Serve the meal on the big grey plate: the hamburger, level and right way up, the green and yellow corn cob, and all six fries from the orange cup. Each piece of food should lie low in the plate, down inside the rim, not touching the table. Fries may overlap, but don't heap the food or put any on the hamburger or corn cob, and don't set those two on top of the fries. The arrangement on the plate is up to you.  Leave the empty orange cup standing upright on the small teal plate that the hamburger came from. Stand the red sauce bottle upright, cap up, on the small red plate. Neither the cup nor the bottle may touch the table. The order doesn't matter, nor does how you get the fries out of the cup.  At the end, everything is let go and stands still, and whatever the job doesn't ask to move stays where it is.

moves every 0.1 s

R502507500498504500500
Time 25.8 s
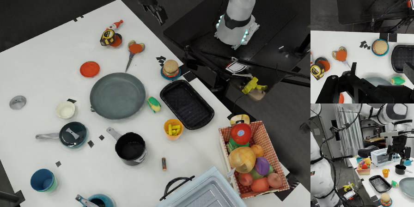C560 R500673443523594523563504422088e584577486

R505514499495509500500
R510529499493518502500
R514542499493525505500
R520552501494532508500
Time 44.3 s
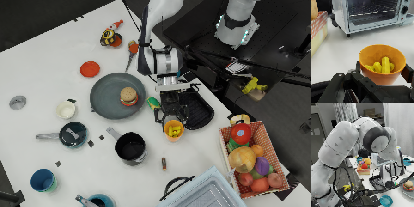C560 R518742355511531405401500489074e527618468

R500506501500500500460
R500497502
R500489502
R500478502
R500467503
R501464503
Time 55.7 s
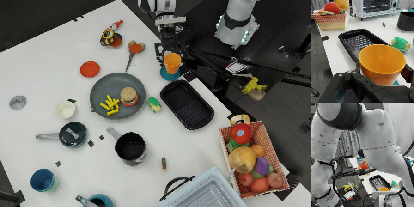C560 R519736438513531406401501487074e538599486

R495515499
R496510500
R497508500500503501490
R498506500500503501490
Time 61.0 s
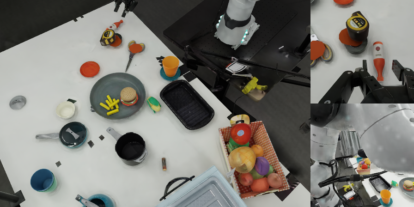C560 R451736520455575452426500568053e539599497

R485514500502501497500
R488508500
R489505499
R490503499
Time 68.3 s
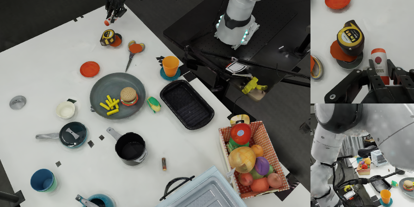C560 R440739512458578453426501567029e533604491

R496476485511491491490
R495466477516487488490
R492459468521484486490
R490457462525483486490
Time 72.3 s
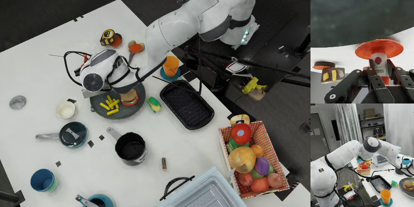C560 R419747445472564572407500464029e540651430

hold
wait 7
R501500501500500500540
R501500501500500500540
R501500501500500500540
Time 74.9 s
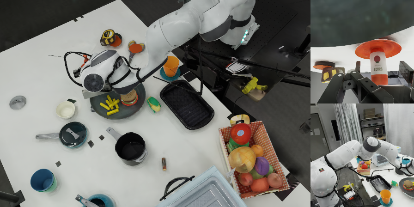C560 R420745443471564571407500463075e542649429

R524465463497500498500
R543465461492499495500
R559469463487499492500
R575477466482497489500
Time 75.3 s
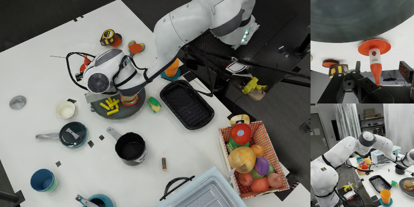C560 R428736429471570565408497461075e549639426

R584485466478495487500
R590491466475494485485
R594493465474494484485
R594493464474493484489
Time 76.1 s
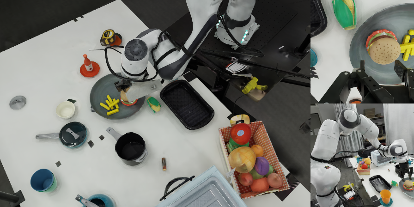C560 R476732403488597523412500452060e568602438

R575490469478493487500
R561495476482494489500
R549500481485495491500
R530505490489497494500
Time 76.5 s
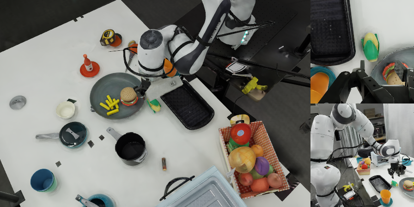C560 R495732394498600505415501448060e571594445

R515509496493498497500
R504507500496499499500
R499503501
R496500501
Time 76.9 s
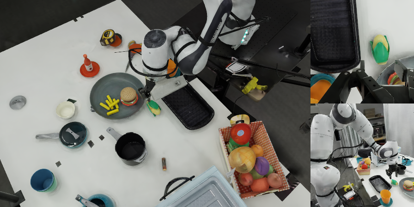C560 R499734393500600502415501447060e571593446

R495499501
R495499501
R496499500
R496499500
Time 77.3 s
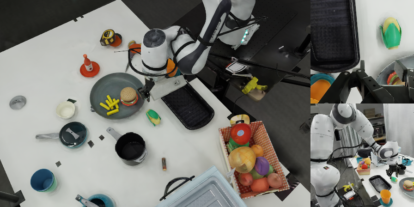C560 R498735394500600501415500447060e570593447

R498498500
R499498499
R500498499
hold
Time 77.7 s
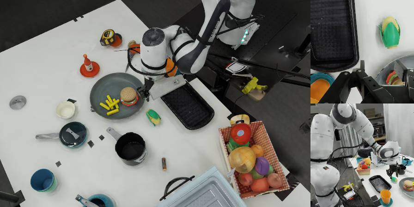C560 R498734394500600500415500447060e570593447

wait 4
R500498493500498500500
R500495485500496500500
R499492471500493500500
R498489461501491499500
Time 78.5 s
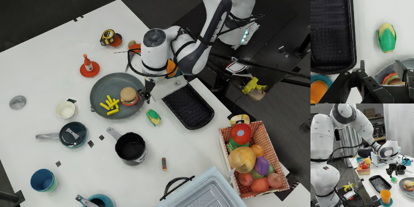C560 R498732389500600498418499443060e570593447

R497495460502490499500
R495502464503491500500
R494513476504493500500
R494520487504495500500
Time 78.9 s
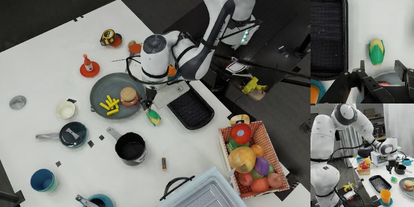C560 R499730379500600497422498437060e570595444

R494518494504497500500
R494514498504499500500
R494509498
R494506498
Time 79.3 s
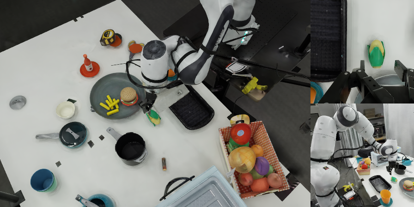C560 R498733378500600498423499436060e569597442

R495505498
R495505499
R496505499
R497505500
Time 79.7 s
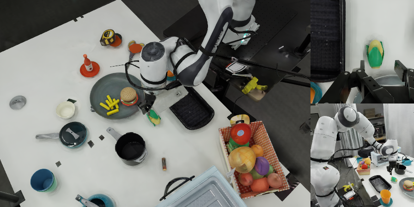C560 R498734378501600499423500436060e569598441

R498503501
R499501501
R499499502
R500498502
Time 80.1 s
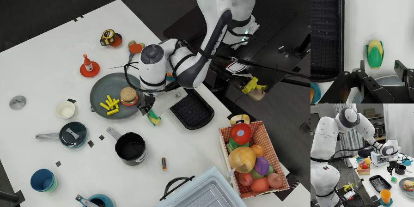C560 R497735378501600500424501435060e568599440

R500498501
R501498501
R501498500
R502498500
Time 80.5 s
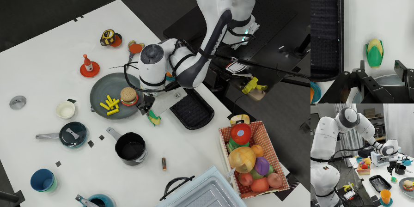C560 R497735378500600501423501436060e568599440

R502498500
R502498500
R502498500
R502509500499500500508
R501519500499501500508
R501534500499501500505
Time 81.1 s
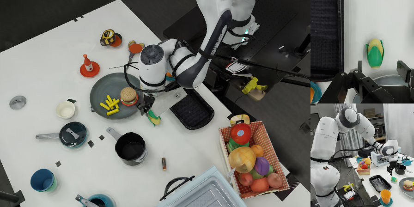C560 R497736378500600501423501436069e568600439

R501546499
R499547498
R497542497
R496532495
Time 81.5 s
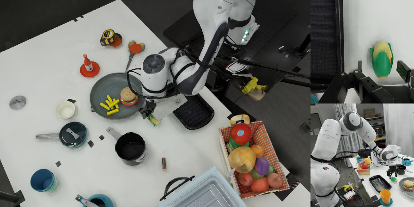C560 R498747380501600503422502437069e566605435

R495523493497500500500
R494516492497500500500
R494513492496499500500
R495511493496499501500
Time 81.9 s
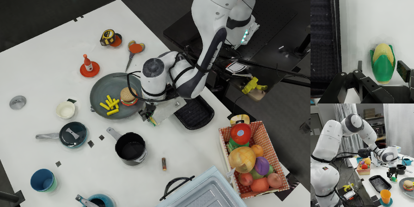C560 R498750379501600503422503438069e565607434

R496510494496499501500
R496509494497499500500
R497508495497499500500
R497508495497499500460
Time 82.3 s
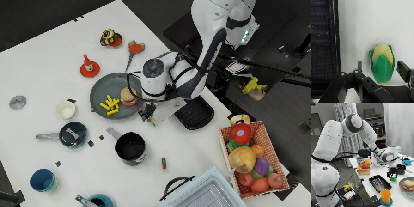C560 R498750379500600503422502438067e565607434

R497508495497499500460
R496507496497499500460
R497506497498499500460
R498503498499500500460
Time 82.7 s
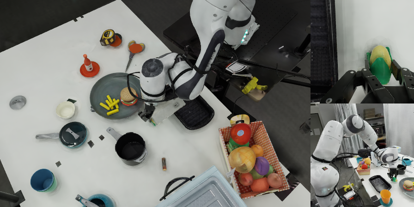C560 R497751378501600501422501437045e564608433

R499503499499500501460
R499494499500500501460
R500484500500500500460
R501472501
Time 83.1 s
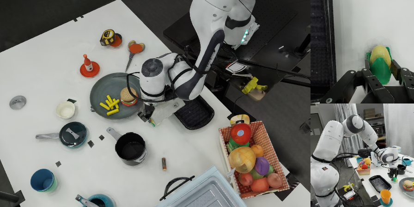C560 R497751377500600500422500437045e564608434

R501459502
R503457504
R506459506
R508470508
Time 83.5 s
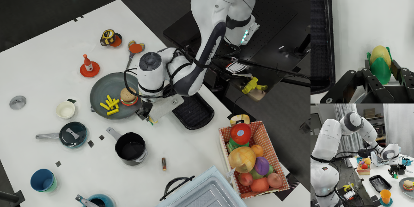C560 R495743375500600497422498437045e565605436

R509480510503500499490
R509487512504500499490
R509490513504500500490
R509490513504500500490
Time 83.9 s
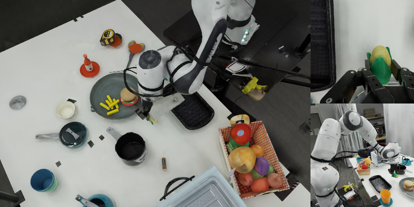C560 R495741375500600497423498437045e566603437

R509490512504500500490
R508490510503501499490
R506491507
R503494504
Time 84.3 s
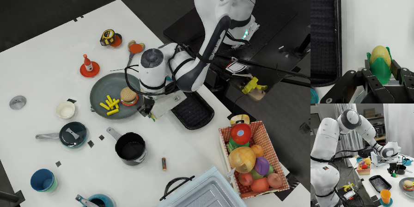C560 R497739377500600500423501437045e567601438

R501498502
hold
R500502499
R499502498
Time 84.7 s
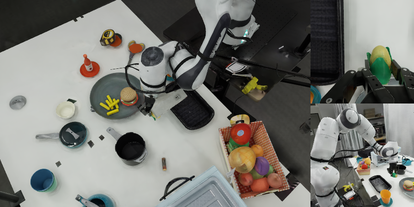C560 R497738378501600501422501437045e568600439

R499502498
R498502498
R498502498
R498502498
R498502498
R498502498
R494493502500497501490
R490485505500494501490
R481471513499488500490
R474458520499483499490
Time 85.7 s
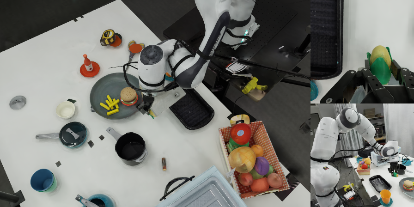C560 R494735380499600501426500432045e567599440

R467453529499479499490
R462453535499477498490
R459463539499476498490
R456472542499475498490
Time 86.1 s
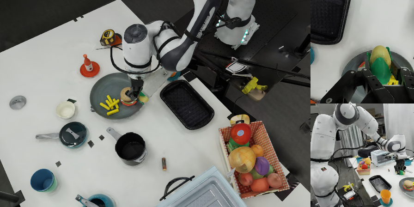C560 R482723390499600501442500419045e564595448

R451485545499474499490
R447495547499473499490
R448506545500473499490
R450515541500473498490
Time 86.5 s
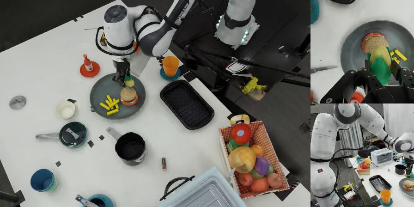C560 R467721406499600501463500407045e558595453

R456528531500475498490
R462539523500476498490
R469549515499479499490
R472555509498481499490
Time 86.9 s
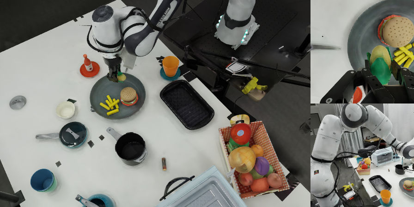C560 R457731416501600503485503401045e550601452

R479552501497487500490
R484546496497492500490
R488534493496496501490
R490525491496497501490
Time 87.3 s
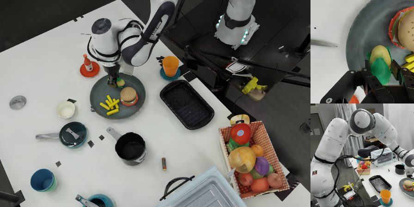C560 R455744418501600504492504400045e543609450

R491517492496498501490
R491512493496498501490
R492509494496498501490
R492508494496498501490
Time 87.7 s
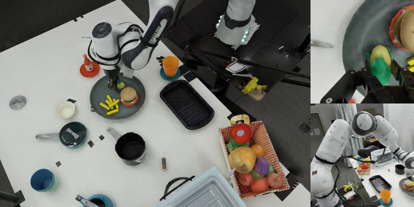C560 R455748418501600504492504400045e542611449

R493507495496499501490
R493505495496499501490
R493504495496499501490
R493503495496499501490
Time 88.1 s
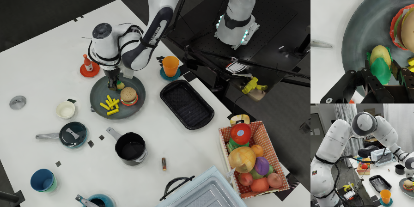C560 R454748417501600503492503400045e542612449

R493503495496498501490
R494503495496498500490
R495503496
R496502498
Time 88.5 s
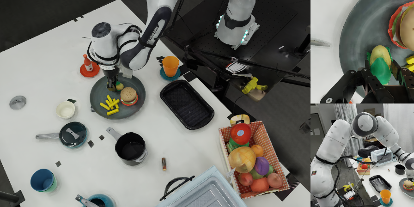C560 R453749417501600500494500400045e541612449

R497502498
hold
hold
hold
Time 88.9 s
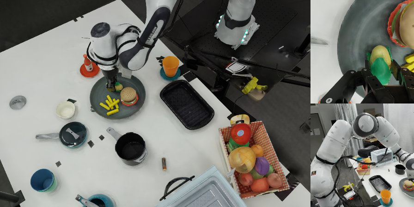C560 R452749416500600500494500400045e540613449

hold
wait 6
R501500501501501500516
R501500501501501500516
R501500501501501500516
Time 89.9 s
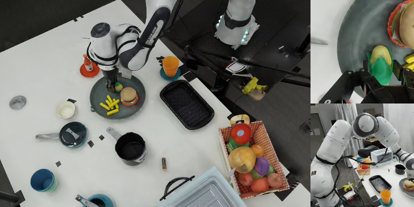C560 R453749416501600500494500400055e540613449

R501500501501501500509
hold
R500498500
R500498500
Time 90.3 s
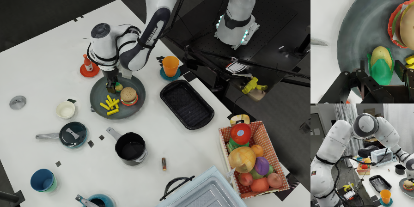C560 R453750416501600500494500400060e540613449

R500498501
R500498501
R500498501
R500498501
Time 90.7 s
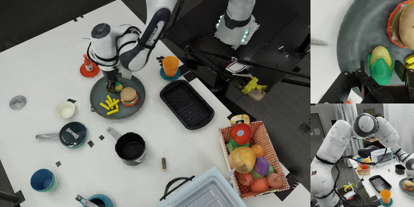C560 R453750416500600500493500400060e541613449

hold
R501490501
R501481501
R501462500
R503445501
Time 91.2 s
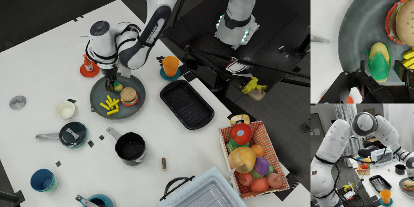C560 R451745416500600500493500400060e542611450

R505435501
R506431502
R508439504
R509448505
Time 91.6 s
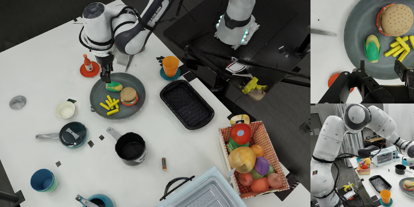C560 R450725415500600500493500400060e547603453

R509464506
R509475506
R509487505
R509495505
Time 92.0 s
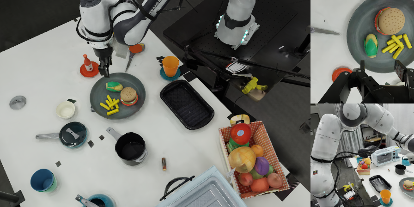C560 R451717415500600499493499400060e550599456

R508499505
R508500505
R507499505
R507499505
R506498504
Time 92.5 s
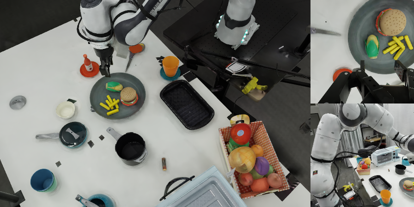C560 R452718416500600500493500400060e550599456

R505498503
R504498501
R502499501
hold
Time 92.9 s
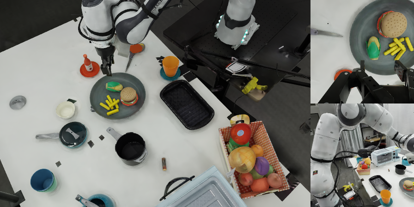C560 R453717416501600501493501400060e551598457

hold
hold
hold
hold
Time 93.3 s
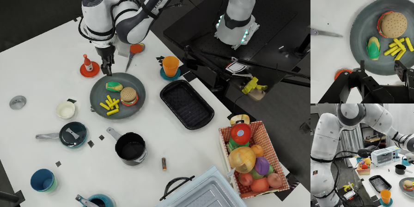C560 R453717416501600501493501400060e551597457

hold
hold
hold
hold
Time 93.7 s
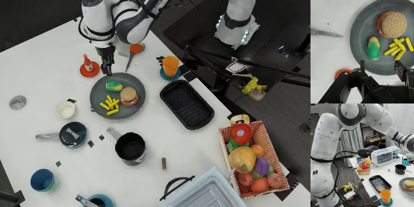C560 R453717416501600501493501400060e551597457

hold
hold
hold
hold
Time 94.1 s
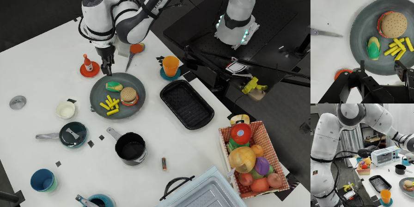C560 R453717416501600501493501400060e551597457

done
